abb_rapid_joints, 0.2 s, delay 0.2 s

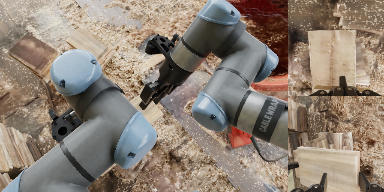R joints -39 -111 -91 -56 125 23, 408 250 205, -32 50 -80, 41 -69 -60, 53. L joints -53 -71 -119 -85 93 -87, 329 369 204, -11 -2 -99, 83 55 -10, 0. Camera 194 281 811, 37 -3 -93, -9 -100 0
T_ROB_R: MoveAbsJ [-39.5,-110.8,-91.1,-55.5,124.5,22.7], vmax, fine, tool0;
T_ROB_R: g_MoveTo 52.9;
T_ROB_L: MoveAbsJ [-52.5,-71.2,-119.0,-85.4,92.9,-86.5], vmax, fine, tool0;
T_ROB_L: g_MoveTo 0.0;

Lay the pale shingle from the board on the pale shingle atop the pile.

T_ROB_R: MoveAbsJ [-36.5,-110.6,-91.2,-53.9,125.1,25.4], vmax, fine, tool0;
T_ROB_R: g_MoveTo 52.0;
T_ROB_L: MoveAbsJ [-47.8,-68.7,-120.0,-86.9,93.7,-81.8], vmax, fine, tool0;
